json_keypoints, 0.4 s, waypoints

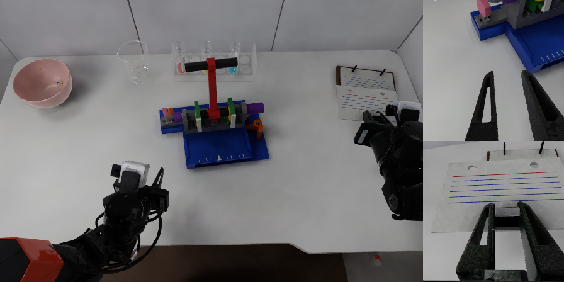R 434 -368 107, 93 -13 -34, -14 -99 0, 19. L 299 137 106, 91 -23 -35, -24 -97 0, 24. Camera 68 17 696, 46 -1 -89, -1 -100 0
{"right": {"points": [321.8, -351.8, 147.6, 436.4, -348.2, 107.2, 430.8, -387.2, 107.1]}, "left": {"points": [189.9, 163.9, 147.4, 293.8, 115.6, 105.6, 304.4, 158.0, 105.8]}}

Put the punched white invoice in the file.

{"right": {"points": [360.8, -386.9, 124.9, 474.5, -393.1, 84.6, 469.7, -420.3, 84.6]}, "left": {"points": [190.0, 164.0, 147.5, 293.9, 115.6, 105.5, 304.5, 158.1, 105.7]}}
